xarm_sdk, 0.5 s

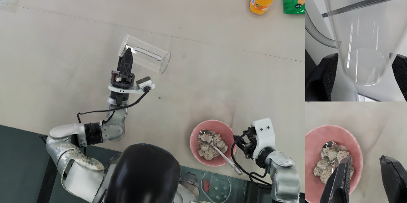R 242 -200 86, 44 52 -73, 57 -79 -22, 33. L 343 162 196, 87 11 48, 42 32 -85, 61. Camera 29 -11 1057, 23 8 -97, 32 -95 0
right.set_servo_cartesian([241.9, -200.4, 85.6, -163.6, -40.1, 24.9])
right.set_gripper_position(350)
left.set_servo_cartesian([342.6, 162.1, 195.7, -60.7, 13.2, -75.3])
left.set_gripper_position(641)

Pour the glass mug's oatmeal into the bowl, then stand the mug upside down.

right.set_servo_cartesian([238.1, -263.7, 127.6, -162.5, -41.2, 23.7])
right.set_gripper_position(529)
left.set_servo_cartesian([300.6, 299.8, 179.7, -55.1, 28.6, -52.7])
left.set_gripper_position(474)
